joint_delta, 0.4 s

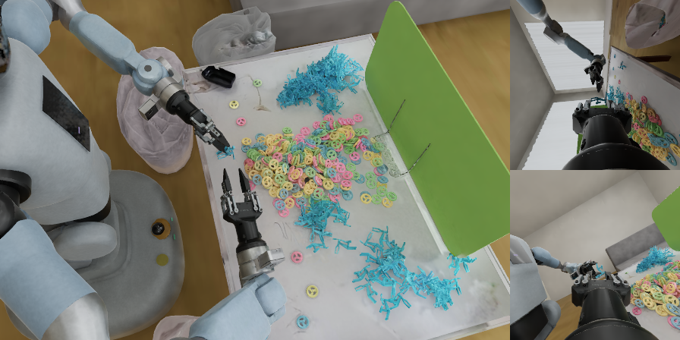R joints -156 -37 77 86 111 28 -71, 389 -59 186, -2 99 12, 88 8 -47, 40. L joints 55 -27 12 -122 52 -8 -12, 389 12 185, 53 -84 -7, 3 10 -99, 48. Camera 344 -481 1005, 11 45 -89, 97 -23 0

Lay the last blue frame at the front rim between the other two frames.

R503493502509498500515501 L522473492516451476473488
